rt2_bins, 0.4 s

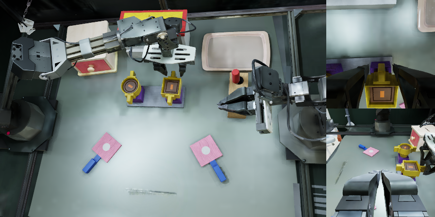R -5 -201 221, -2 94 -34, 100 1 -1, 0. L 156 -52 84, 0 0 -100, -8 -100 0, 40. Camera -241 -192 854, 33 20 -92, 7 -98 -18

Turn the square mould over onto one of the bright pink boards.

0 128 128 128 128 128 128 255 128 128 128 128 128 128 255
